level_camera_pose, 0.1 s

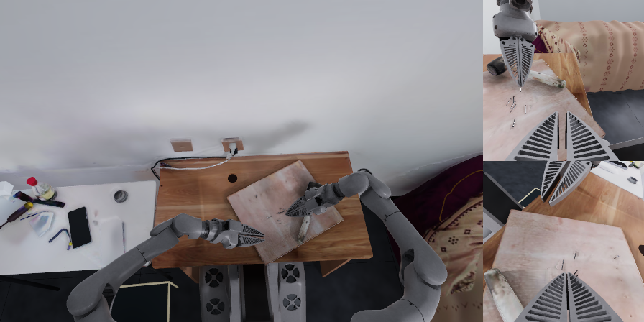R 184 1233 415, -64 76 -9, -44 -27 86, 0. L 64 1211 308, 84 54 1, 2 0 -100, 10. Camera 1302, -1 88 47, 100 1 0
R546808354436576491456473586000 L516803327584554501502500400010

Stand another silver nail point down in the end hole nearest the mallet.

R547805361445583493440467573000 L516803327584554501501500400012
